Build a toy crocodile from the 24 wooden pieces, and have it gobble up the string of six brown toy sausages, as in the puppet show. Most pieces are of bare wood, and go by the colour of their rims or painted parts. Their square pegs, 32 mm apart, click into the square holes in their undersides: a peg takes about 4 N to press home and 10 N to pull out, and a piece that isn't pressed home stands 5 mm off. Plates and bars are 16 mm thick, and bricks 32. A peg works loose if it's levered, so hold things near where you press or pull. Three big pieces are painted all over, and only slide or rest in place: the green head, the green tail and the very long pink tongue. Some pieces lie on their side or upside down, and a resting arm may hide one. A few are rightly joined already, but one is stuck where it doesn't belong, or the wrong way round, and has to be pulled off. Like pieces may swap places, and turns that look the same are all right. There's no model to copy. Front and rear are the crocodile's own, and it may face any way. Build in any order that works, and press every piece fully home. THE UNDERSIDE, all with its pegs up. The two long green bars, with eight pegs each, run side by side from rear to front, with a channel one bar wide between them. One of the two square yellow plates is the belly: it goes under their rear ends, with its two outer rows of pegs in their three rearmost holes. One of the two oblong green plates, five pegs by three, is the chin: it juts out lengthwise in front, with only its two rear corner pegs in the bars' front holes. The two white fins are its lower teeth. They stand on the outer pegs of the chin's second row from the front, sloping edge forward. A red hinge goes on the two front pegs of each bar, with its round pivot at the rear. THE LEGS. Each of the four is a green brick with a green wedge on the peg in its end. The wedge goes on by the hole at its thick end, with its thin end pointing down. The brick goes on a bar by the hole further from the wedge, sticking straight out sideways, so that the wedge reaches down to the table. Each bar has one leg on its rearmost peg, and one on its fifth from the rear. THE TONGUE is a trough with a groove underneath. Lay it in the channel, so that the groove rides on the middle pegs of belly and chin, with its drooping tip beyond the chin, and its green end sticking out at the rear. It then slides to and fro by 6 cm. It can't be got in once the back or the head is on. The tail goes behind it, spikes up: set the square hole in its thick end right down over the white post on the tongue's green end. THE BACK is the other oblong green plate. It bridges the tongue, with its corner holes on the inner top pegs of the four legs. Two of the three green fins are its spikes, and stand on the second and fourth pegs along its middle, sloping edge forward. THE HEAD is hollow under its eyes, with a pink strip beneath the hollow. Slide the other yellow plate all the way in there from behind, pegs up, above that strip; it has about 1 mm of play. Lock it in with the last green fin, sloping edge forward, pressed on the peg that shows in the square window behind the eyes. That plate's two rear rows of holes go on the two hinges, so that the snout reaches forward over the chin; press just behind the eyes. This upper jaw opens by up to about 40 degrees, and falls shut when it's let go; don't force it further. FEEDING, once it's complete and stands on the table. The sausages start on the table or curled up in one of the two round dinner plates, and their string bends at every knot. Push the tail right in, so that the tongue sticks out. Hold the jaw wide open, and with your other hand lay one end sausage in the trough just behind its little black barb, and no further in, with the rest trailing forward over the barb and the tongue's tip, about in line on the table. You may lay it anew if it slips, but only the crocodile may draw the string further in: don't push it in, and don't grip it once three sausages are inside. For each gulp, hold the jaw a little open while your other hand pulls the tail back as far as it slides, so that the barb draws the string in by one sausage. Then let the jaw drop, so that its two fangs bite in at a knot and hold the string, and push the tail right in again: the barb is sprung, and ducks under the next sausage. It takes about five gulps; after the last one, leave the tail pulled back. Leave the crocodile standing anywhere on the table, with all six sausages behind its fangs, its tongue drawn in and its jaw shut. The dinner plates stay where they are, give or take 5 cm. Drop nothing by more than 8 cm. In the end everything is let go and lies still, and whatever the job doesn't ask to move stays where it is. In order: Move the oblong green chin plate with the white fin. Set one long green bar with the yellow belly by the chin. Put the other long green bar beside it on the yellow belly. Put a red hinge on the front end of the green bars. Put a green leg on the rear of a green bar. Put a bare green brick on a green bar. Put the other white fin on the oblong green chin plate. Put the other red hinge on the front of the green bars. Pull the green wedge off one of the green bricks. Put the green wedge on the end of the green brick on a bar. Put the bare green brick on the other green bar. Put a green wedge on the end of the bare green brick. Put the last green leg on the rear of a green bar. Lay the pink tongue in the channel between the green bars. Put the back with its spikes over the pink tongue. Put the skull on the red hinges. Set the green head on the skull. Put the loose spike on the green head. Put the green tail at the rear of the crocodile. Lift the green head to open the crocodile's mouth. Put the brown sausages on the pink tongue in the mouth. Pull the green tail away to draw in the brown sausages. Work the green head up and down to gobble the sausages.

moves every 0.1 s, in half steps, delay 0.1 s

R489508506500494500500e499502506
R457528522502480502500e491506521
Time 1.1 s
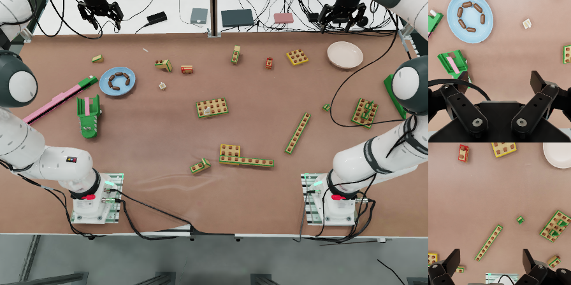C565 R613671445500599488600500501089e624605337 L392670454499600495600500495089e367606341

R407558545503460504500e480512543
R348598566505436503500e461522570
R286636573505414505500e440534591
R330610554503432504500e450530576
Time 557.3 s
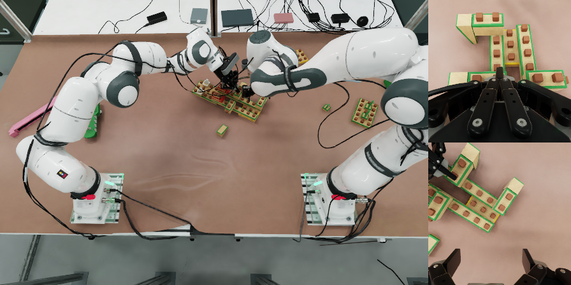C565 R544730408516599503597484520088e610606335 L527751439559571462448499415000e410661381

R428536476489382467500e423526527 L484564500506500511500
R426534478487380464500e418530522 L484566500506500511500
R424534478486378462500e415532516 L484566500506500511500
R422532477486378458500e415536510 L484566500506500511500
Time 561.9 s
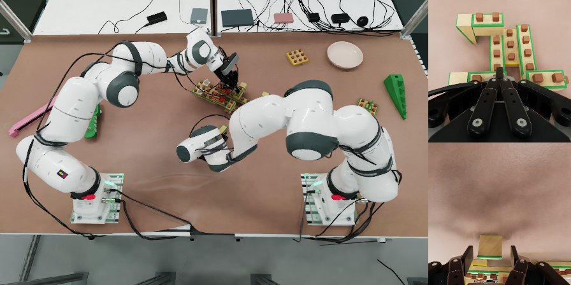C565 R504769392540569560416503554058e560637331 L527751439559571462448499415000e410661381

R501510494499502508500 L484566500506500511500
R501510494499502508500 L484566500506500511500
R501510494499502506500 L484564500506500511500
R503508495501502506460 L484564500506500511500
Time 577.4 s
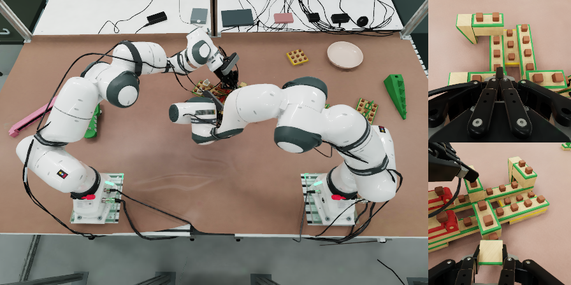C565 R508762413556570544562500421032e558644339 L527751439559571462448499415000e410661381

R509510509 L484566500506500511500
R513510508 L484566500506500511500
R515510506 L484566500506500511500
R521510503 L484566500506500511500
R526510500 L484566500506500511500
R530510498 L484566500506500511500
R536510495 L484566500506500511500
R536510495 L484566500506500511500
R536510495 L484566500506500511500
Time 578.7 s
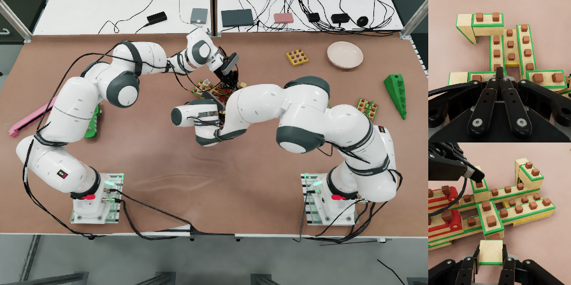C565 R507762414550569552571502430032e560640337 L527751439559571462448499415000e410661381

R547506501496454499490 L484566500506500511500
R547504505493456497490 L484566500506500511500
R546504510493466497490 L484566500506500511500
R544502514493476495490 L484566500506500511500
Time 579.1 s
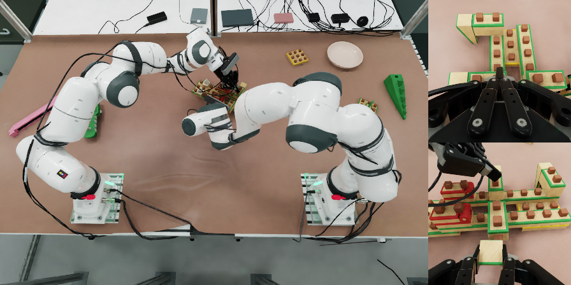C565 R507762414535570563586503448032e563634335 L527751439559571462448499415000e410661381

R542502514495492495490 L484566498506500511500
R538502513495502495490 L484566498506500511500
R538502513497506494490 L484566498506500513500
R538502513497506494490 L484566498506500513500
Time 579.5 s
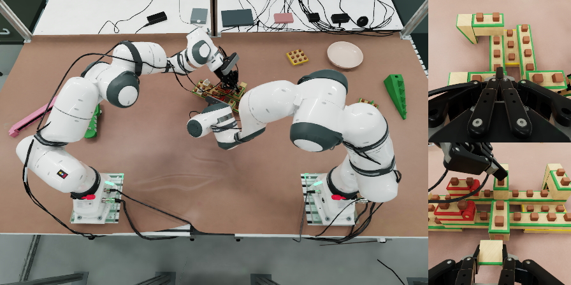C565 R507762413532570563588503452032e565633335 L527751439559571463448499415000e410661381

R538502513497506494490 L484566498506500513500
R538502513497506494490 L484566498506500513500
R538502513497506494490 L484566498506500513500
R538502513497506494490 L484566498506500513500
R538502513497506494490 L484566498506500513500
R538502513497506494490 L484566498506500513500
R532504510497512494490 L484566498506500513500
R525506505497518494490 L484566498506500513500
R525506505497518494490 L484566498506500513500
R525506505497524494490 L484566498506500513500
R523506505497528494490 L482566499506500513500
R525506503497532494490 L484566498506500513500
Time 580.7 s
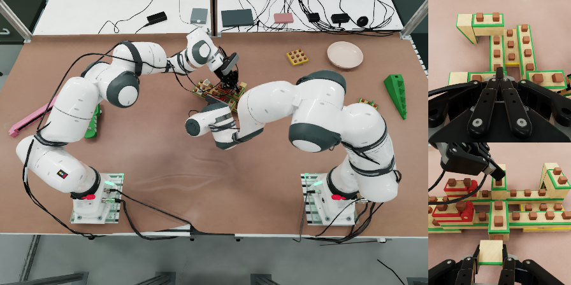C565 R507762414536570561585503447032e564634335 L527751439559571463448499415000e410661381

R527506502495532495490 L484566498506500513500
R528506500495526495490 L482566499506500513500
R530506500495520495490 L482566499506500513500
R532506497495516495490 L484566498506500513500
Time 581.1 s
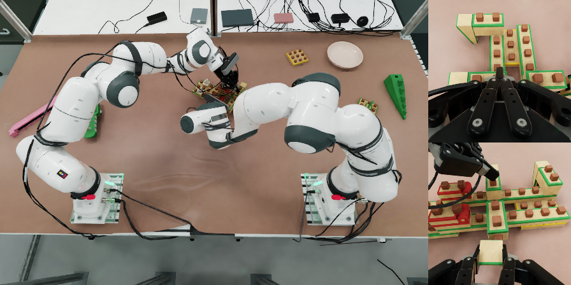C565 R507762414541570558580503440032e562636335 L527751439559571463448499415000e410661381

R534506497495514497490 L484566498506500513500
R536506497495514497490 L484566498506500513500
R538506495495514497490 L484566498506500513500
R540506494495514497490 L482566499506500513500
R540506494495514497490 L484566498506500513500
R541506492495514497490 L484566498506500513500
R543506492495514497490 L484566498506500513500
R545506492495514497490 L482566499506500513500
R547506489495514497490 L482566499506500513500
R549506489495514497490 L484566498506500513500
R551506489495514495490 L484566498506500513500
R553506488495514495490 L484566498506500513500
R553506486495514495490 L482566499506500513500
R553506486495514495490 L484566498506500513500
R553506486495514495490 L484566498506500513500
R553506486495514495490 L484566498506500513500
R553506486495514495490 L484566498506500513500
R553506486495514495490 L484566498506500513500
R553506486495514495490 L482566499506500513500
R553506486495514495490 L482566499506500513500
R553506486495512495490 L484566498506500513500
R553506486495512495490 L482566499506500513500
R553506486495512495490 L482566499506500513500
R543504488495514495490 L482566499506500513500
R535502487495514495490 L482566499506500513500
R531500488495514495490 L484566498506500513500
R525500488495516495490 L484566498506500513500
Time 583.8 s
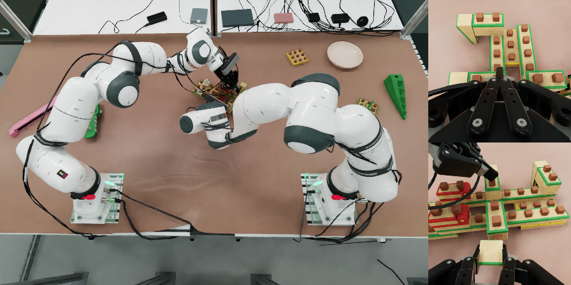C565 R508762414541570558580503440032e562636335 L527751439559571463448499415000e410661381

R517498490493516497490 L484566498506500513500
R509498491493516497490 L482566499506500513500
R505496491493514497490 L482566499506500513500
R503496490493514497490 L482566499506500513500
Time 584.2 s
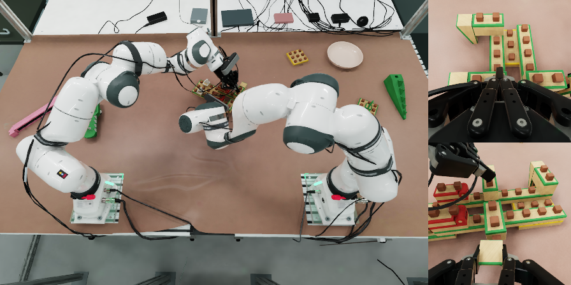C565 R508762414544570557578502438032e561637335 L527751439559571463448499415000e410661381

R500496488494514499490 L482566499506500513500
R502498486494512499490 L482566499506500513500
R504500485494512499490 L482566499506500513500
R506500485494510499490 L482566499506500513500
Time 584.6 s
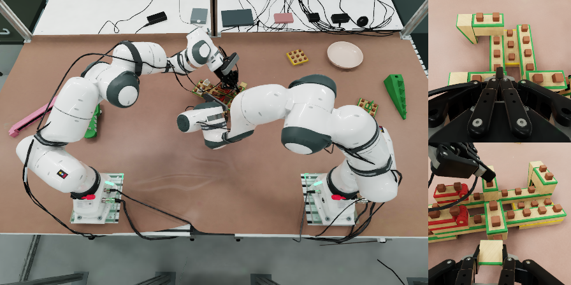C565 R507762414545569557577502436032e561638336 L527751439559571463448499415000e410661381

R506500483494510499490 L482566499506500513500
R506500483494510499490 L482566499506500513500
R506500483494510499490 L482566499506500513500
R506500483494510499490 L482566499506500513500
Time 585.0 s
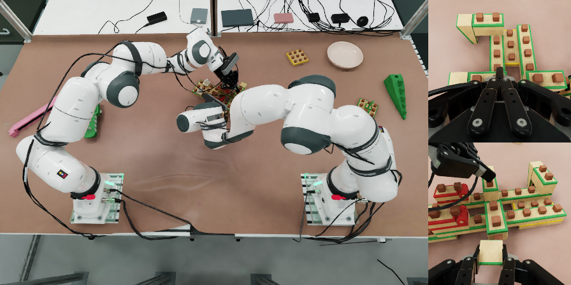C565 R507762414546569556576502436032e561638336 L527751439559571463448499415000e410661381

R504500485494508499490 L482566499506500513500
R503500490494504501490 L482566499506500513500
R503500493 L482566499506500513500
R502500498 L482566499506500513500
